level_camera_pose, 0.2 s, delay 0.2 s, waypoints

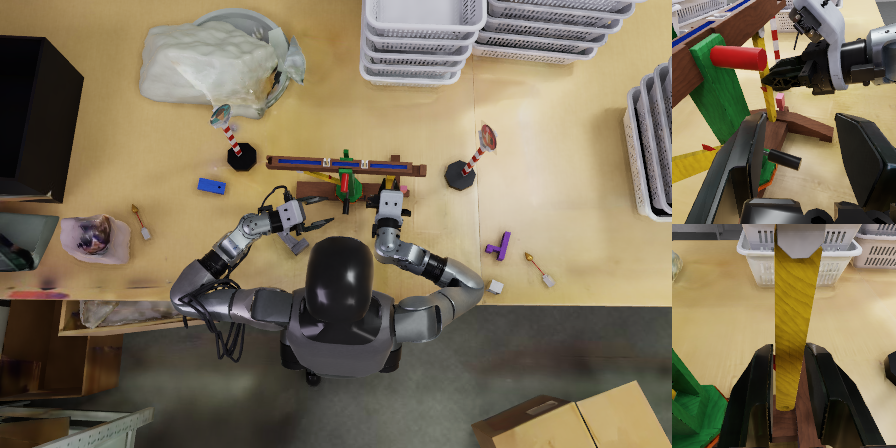R 127 1193 362, 8 26 96, 100 1 -8, 17. L -21 1136 282, 95 18 27, 25 11 -96, 42. Camera 1340, 0 98 22, 100 0 0
R532798341508526596600501492017 L495784321595518527525511404042

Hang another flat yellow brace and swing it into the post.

R530798341504526597598516492000 L495784320595518527525511404043
